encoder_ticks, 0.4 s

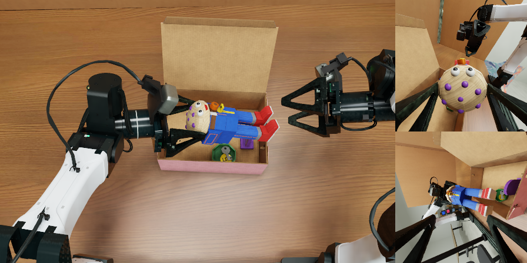R joints -10 97 80 -85 -69 -14, 300 -150 258, 11 93 -35, -2 -35 -94, 88. L joints -10 85 46 5 70 14, 299 36 228, 12 -98 -18, -94 -17 30, 77. Camera 23 42 902, 35 -1 -94, -3 -100 0
1929,3154,2959,1076,1264,1888,88,1940,3010,2570,2109,2848,2203,77

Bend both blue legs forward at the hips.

1918,3189,2984,1088,1272,2152,88,1911,3008,2503,2310,2787,2321,36
